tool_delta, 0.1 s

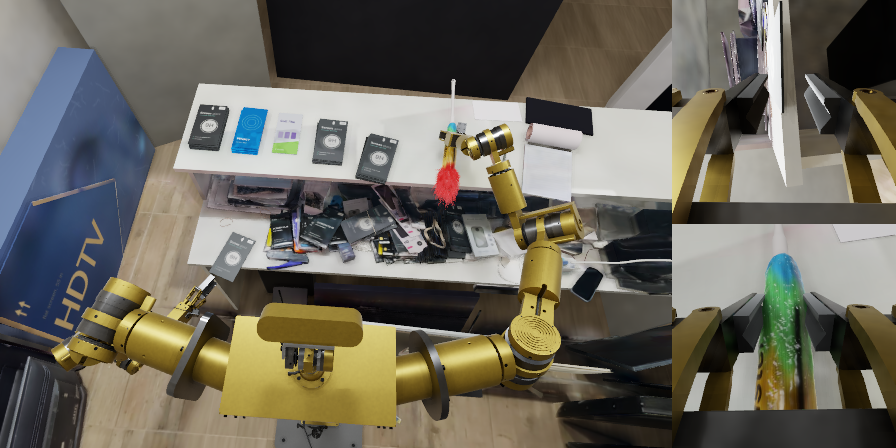R 433 1089 909, 15 70 70, 98 0 -21, 32. L -452 1463 492, 51 16 84, -9 99 -14, 33. Camera 1464, 2 89 45, 100 -2 0

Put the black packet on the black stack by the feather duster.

R508500492500500500468 L499498512500500500499
